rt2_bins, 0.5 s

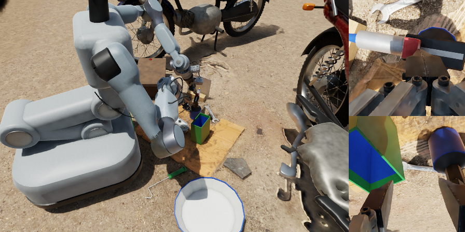R 391 -18 224, 53 16 -83, -24 97 4, 47. L 503 115 211, 41 2 -91, -40 -89 -20, 0. Camera -20 -871 1109, 24 66 -71, 94 -35 0

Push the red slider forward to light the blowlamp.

0 97 80 128 120 154 125 142 122 120 141 128 128 128 255
